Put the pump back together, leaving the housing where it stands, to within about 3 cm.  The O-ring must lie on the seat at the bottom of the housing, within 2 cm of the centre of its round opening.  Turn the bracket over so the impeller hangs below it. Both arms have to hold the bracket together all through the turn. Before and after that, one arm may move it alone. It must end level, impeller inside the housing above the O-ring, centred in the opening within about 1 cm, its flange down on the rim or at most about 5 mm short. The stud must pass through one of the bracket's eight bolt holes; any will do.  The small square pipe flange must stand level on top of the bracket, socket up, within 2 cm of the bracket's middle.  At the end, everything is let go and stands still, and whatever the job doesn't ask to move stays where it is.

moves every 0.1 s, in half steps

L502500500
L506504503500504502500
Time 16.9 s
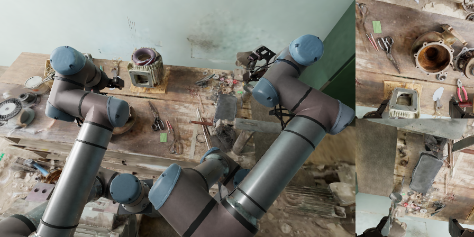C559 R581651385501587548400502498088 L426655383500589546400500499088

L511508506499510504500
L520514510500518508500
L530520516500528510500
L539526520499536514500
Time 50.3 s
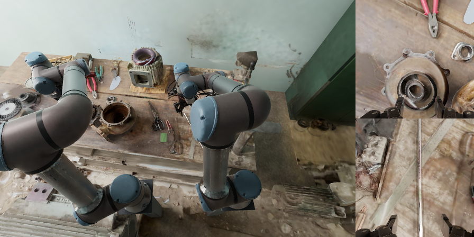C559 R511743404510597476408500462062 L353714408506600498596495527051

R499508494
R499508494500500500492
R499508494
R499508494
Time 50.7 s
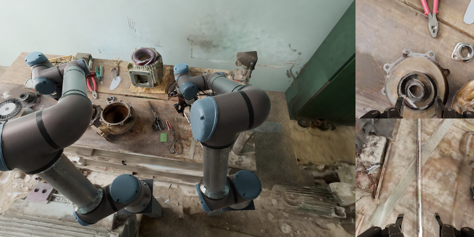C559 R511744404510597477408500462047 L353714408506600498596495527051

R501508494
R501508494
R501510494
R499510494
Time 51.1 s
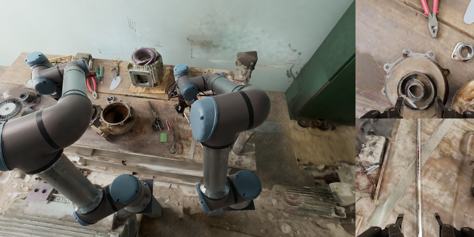C559 R511745403510597477408500462047 L353714408506600498596495527051

R499510494
R499508494
R499508494500500502480
R499508494500500502480
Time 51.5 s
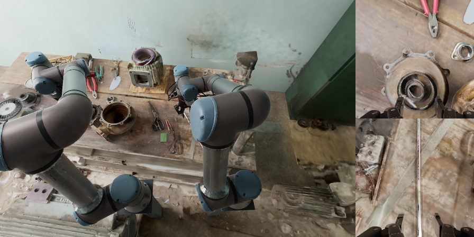C559 R511746403510597477408500462047 L353714408506600498596495527051

R499508494500500502480
R499508494
R501508496498500500492
R501508496
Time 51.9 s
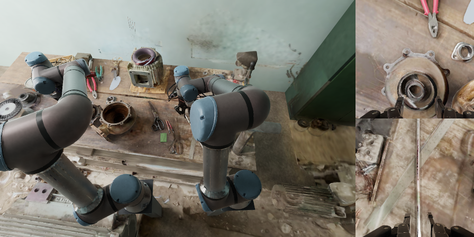C559 R510747402510597477408500462027 L353714408506600498596495527051

R501508494
R501508494
R501508494
R499508494
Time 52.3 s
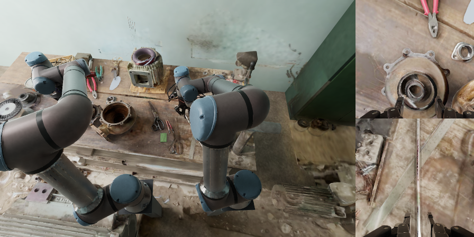C559 R511747402510597476408500462027 L353714408506600498596495527051

R499508494
R499508494
R499508494
R501508496500498500493
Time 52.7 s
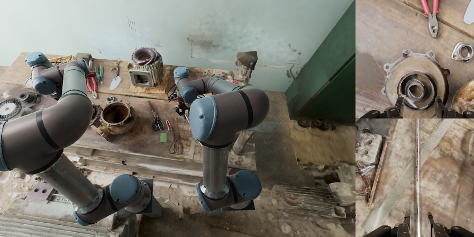C559 R510748401510597476408500462027 L353714408506600498596495527051

R501508496500498500493
R501508496500498500493
R501508496
R501510496
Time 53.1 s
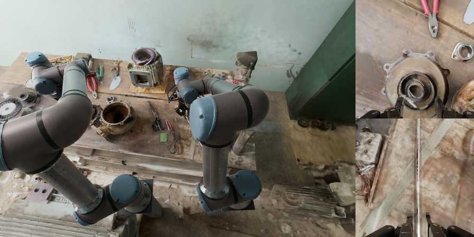C559 R511749401510597476408500461020 L353714408506600498596495527051

R499510496
R498510498
R498510498
R500510498
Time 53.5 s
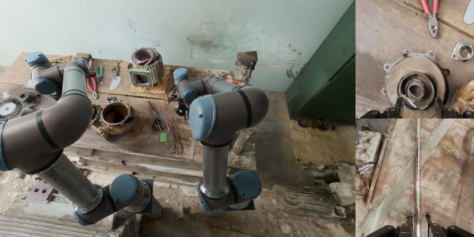C559 R510750401510597476408500461020 L353714408506600498596495527051

R501510496
R501510496
R501510496
R501510496
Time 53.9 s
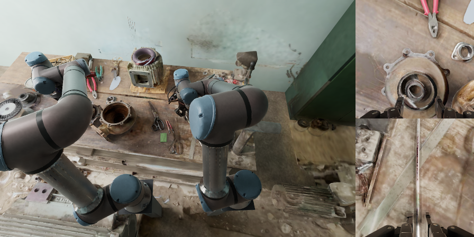C559 R510751401510597476408500461020 L353714408506600498596495527051

R501510496
R500510498
R500510498
R500510498
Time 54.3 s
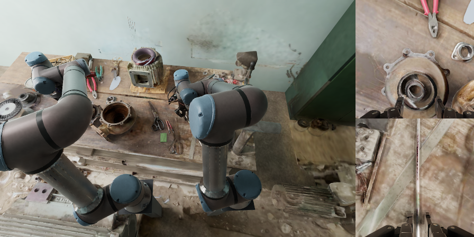C559 R510752401510597476408500461020 L353714408506600498596495527051

R501510496
R501508496
R501508496
R500508498
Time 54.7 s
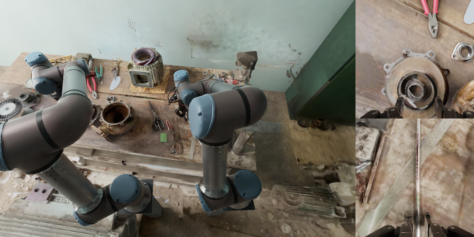C559 R511753401510597476408500461020 L353714408506600498596495527051

R500508498
R500510498
R500500500
hold
R500498500
R500496498
R500494498
R500494498
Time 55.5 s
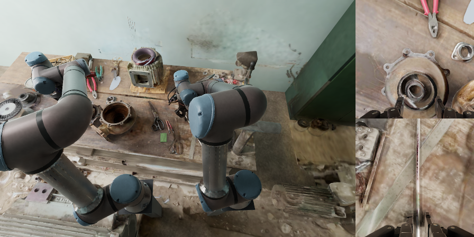C559 R511753401510597476408500461020 L353714408506600498596495527051

R500494498
R500492500
R500492500502500500480
R500494500502500500480
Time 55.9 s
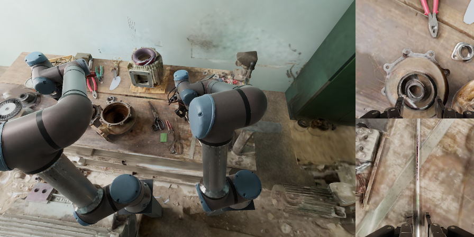C559 R511752401510597476408500461020 L353714408506600498596495527051

R500496500500500500480
hold
R500502498500500500491
hold
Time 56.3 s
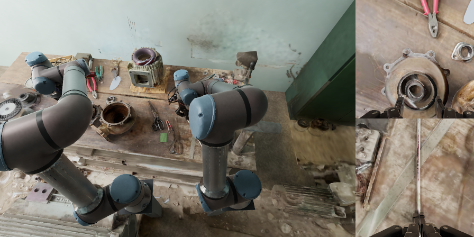C559 R511752401510597477408500461003 L353714408506600498596495527051

hold
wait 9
R509494506500502500497
R517490509500506500497
R528490514500510500497
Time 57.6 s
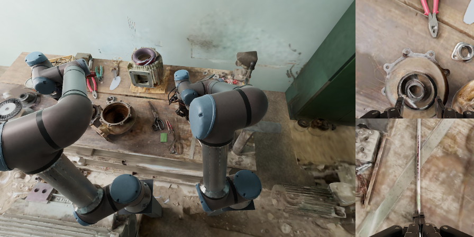C559 R511752401510597476408500462003 L353714408506600498596495527051

R535490519500512500497
R541490522500514500497
R535494521500512500497
R537494521500512500497
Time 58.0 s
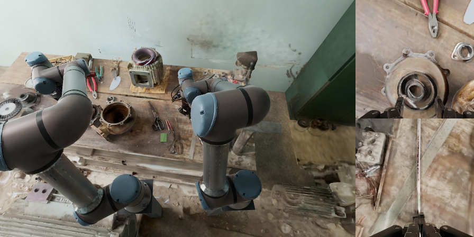C559 R516751403509597476406500466003 L353714408506600498596495527051

R535496519500512500497
R535496519500512500497
R533498517500512500497
R528498514500510500497
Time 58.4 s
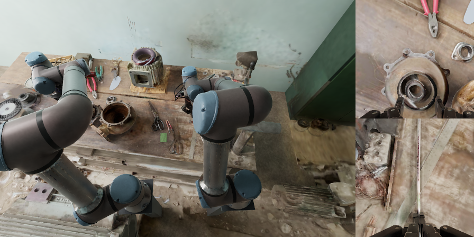C559 R520751405508597475404500471003 L353714408506600498596495527051

R526498513500510500497
R524500513500508500497
R524500511500508500497
R522500510500508500497
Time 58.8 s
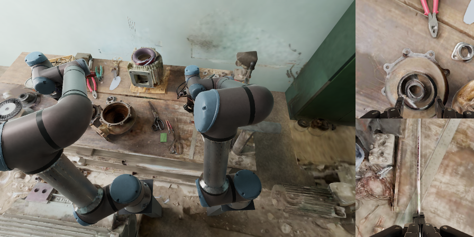C559 R523751406507597475403500474003 L353714408506600498596495527051

R520500510500508500497
R518500510500506500497
R517500507500506500497
R517500507
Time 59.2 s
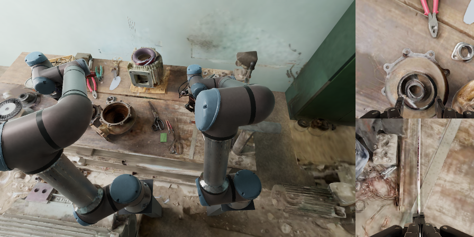C559 R525751407506597475403500477003 L353714408506600498596495527051

R513502507500504500497
R513502507500504500497
R511502504
R511502504500504500497
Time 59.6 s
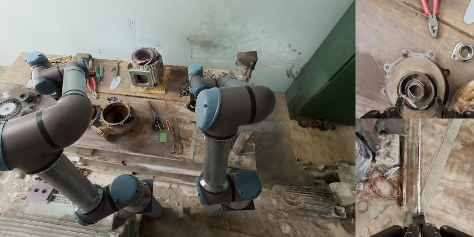C559 R526751408506597475402501478003 L353714408506600498596495527051

R509502504
R509504504
R509504504500504502497
R509504504
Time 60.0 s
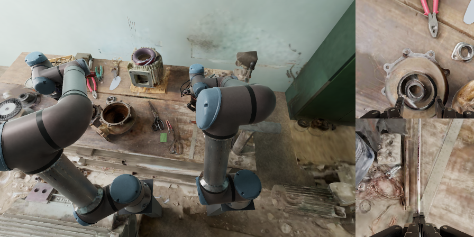C559 R528751408506597475402500479003 L353714408506600498596495527051

R507504503
R507504503
R507504503500504500497
R507504503
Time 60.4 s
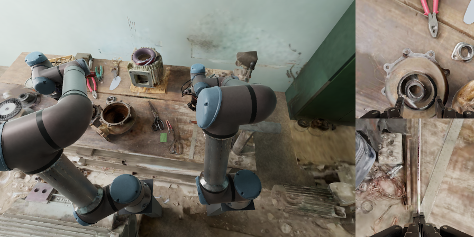C559 R528751409505597475402500480003 L353714408506600498596495527051

R507504503
R508504502
R508504502
R506504501500502500514
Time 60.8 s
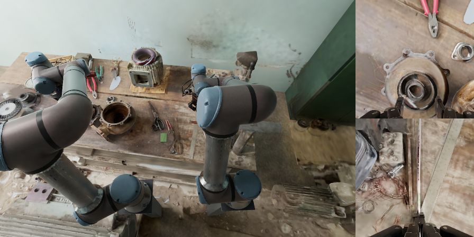C559 R529751409505597475402500481003 L353714408506600498596495527051

R504502501500502500512
R502502500500502500512
R502502500500502500512
hold
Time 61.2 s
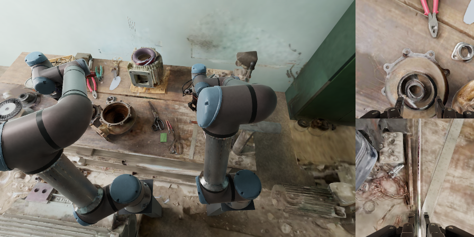C559 R529751409505597475402500482016 L353714408506600498596495527051

hold
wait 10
R495458507
R491416515
R481376523500500500507
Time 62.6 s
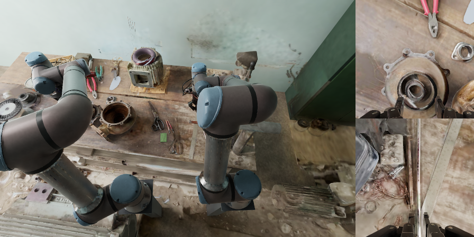C559 R529748410505597475402500482015 L353714408506600498596495527051

R472350529500500500507
R466338530500500500513
R461332531500500500513
R469368523502500500508
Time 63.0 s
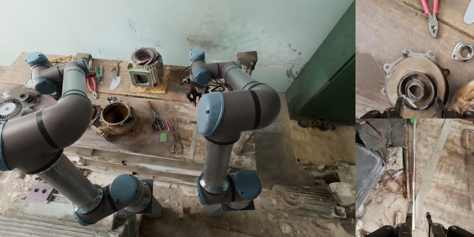C559 R526730413505596474402500482024 L353714408506600498596495527051

R479408516502500500506
R486446508
R493470505
R495484503
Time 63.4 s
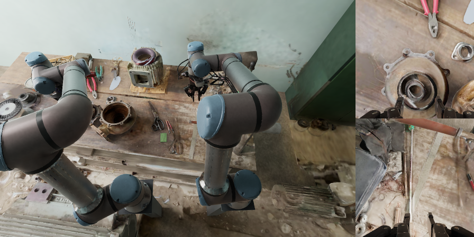C559 R524722415505597475402500482028 L353714408506600498596495527051

R498490502
R500494502
hold
hold
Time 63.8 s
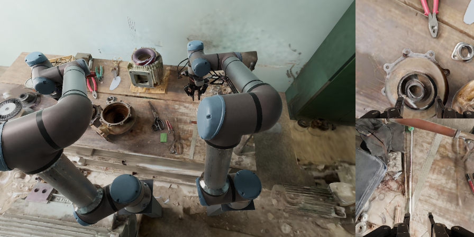C559 R523721415505597475402500482028 L353714408506600498596495527051

hold
hold
hold
L500512502500500500520
L499524504498500500520
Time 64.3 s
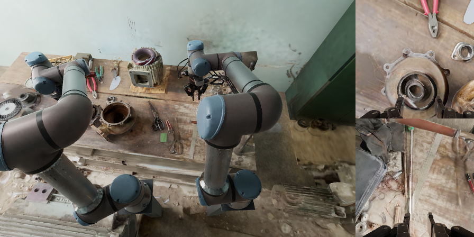C559 R523721415505597475402500482028 L353714408506600498596495527051

L499534504498500500520
L499538504498500500519
L499538504500500500523
L501536504500500500517
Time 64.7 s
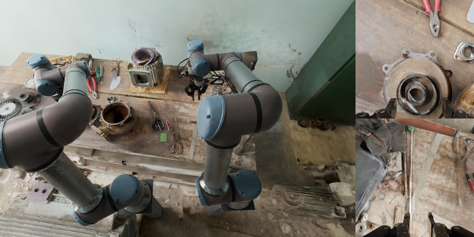C559 R523721415504597475402500482028 L353718409506600498596495527071

L501534504500500500517
L501532504500500500518
L501530504
L502526502
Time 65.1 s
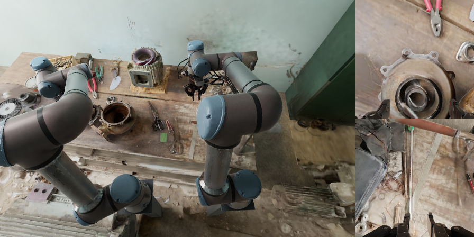C559 R523721415504597475402500482028 L353722409506600498596495527088

L502522502
L502520502
L502518500
L502518500
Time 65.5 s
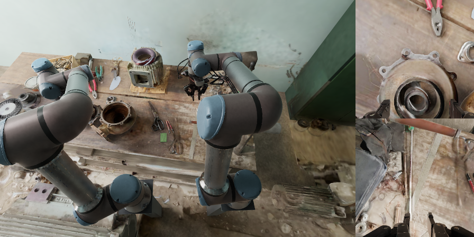C559 R523721415505597475402500482028 L353724409506600498596495527088

L502516500
L502516500
L502514500
L502514500
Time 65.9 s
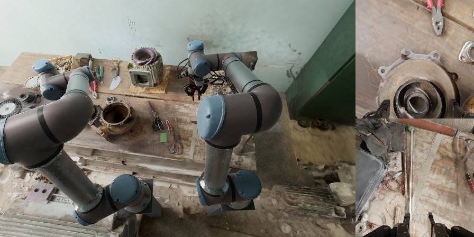C559 R523721415505597475402500482028 L353726409506600498596495527088

L502512500
L502512500
L502512500
L502512500
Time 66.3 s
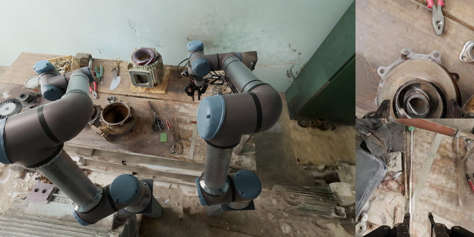C559 R523721415505597475402500482028 L353727409506600498596495527088

L502512500
L502510500
L502510500
L502510500
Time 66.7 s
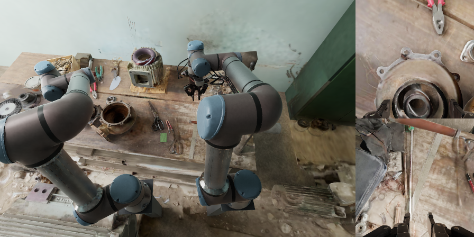C559 R523721415505597475402500482028 L353728409506600498596495527088

L502510500
L502510502
L502510502
L502508500
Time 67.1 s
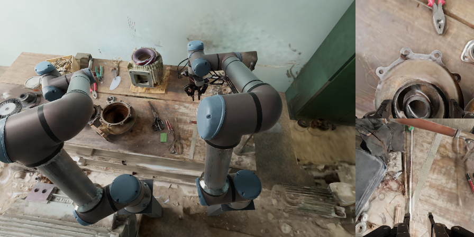C559 R523721415505597475402500482028 L353729409506600498596495527088

L502506500
L502504500
hold
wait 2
L502502500500500500460
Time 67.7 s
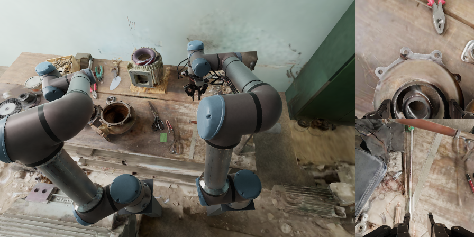C559 R523721415505597475402500482028 L353730409506600498596495527088

L502502500500500500460
L500500500500500500460
hold
L500502498498500500460
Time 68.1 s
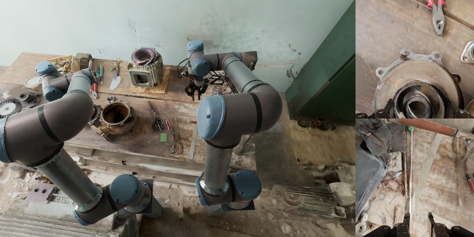C559 R523721415505597475402500482028 L353729410506600498596495527073

L497498493498500500460
L497496493498500500460
L497496493498500500460
L497496493498500500460
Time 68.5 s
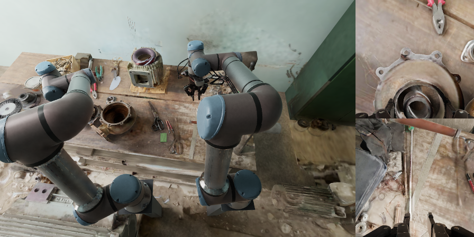C559 R523721415505597475402500482028 L353729409506600498596495527072

L497496495
L497496495
L496496497
L496496497
L496496497
L496496497
L496498497
L496498497
L500500500
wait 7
L500492500
L500486500
L492468498
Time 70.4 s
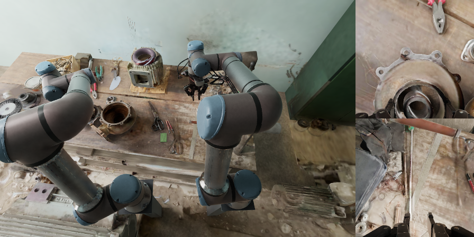C559 R523721415505597475402500482028 L353729409506600497596495528072

L484452497
L478424498
L473398503
L481376502
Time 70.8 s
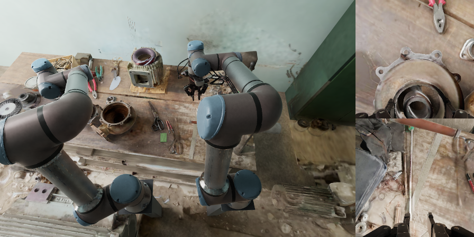C559 R523721415505597475402500482028 L352723408507600495596495528072

L491362504
L515352507
L535346511
L564348515
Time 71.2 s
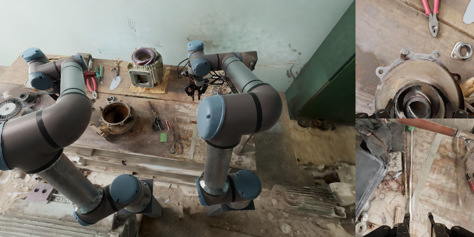C559 R523721415505597475402500482028 L353708408507600495596495528072

L586352519
L572386516
L553418512
L531446508
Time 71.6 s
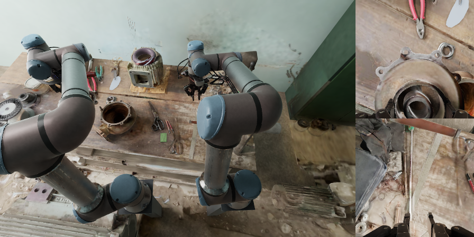C559 R523721415505597475402500482028 L362695410507600495596495528072

L515464505
L507474505
L503478505
L499482504
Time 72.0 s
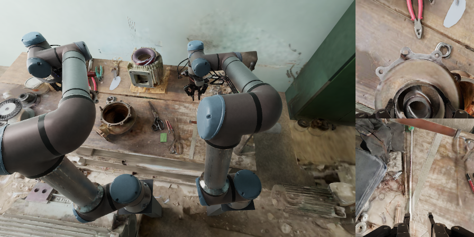C559 R523721415505597475402500482028 L363694410507600495596495528072

L499482504
L499482504
L524484513504504501490
L590488530504516501490
L674494548504532501490
L747502552504544501490
L714500543504538501490
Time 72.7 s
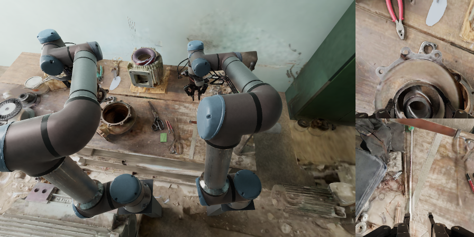C559 R523721415505597475402500482028 L380694415506600495598495517072

L720502531504540501490
L680500517504532501490
L628498511502524500490
L582494506502516500490
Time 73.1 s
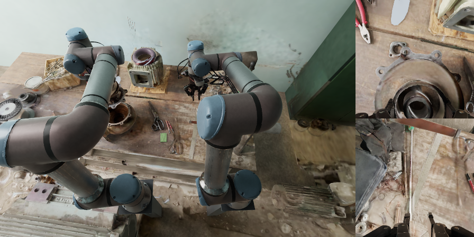C559 R523721415505597475402500482028 L403696417505600494600495503072

L544490504502508500490
L522488502
L510488502
L504488501
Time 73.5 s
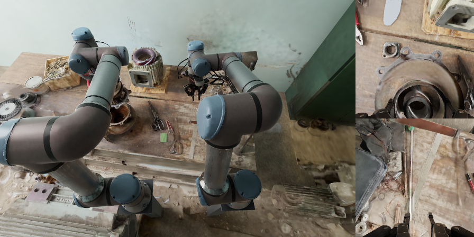C559 R523721415505597475402500482028 L407696418505600494600495501072

L502488502
L500488502
L500488502
L500490502
L500492502
L500494502
L500496502
L499496504
L499496504
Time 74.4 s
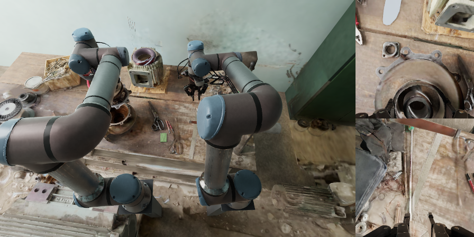C559 R523721415505597475402500482028 L407697418505600494600495501072

L499498504
L499498504504500499490
L499500504
hold
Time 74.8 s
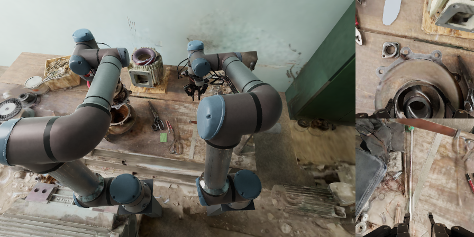C559 R523721415505597475402500482028 L407698418505600494600495501072

L499498504
L497498504
L497500504
L497500504
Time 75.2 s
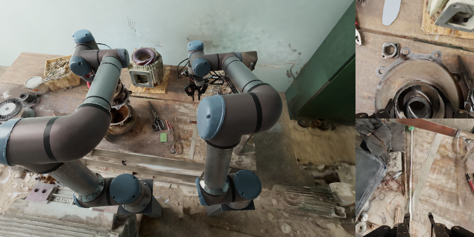C559 R523721415505597475402500482028 L407698418505600495600495501072

L500500502
L500500502
L499500504
L499500504
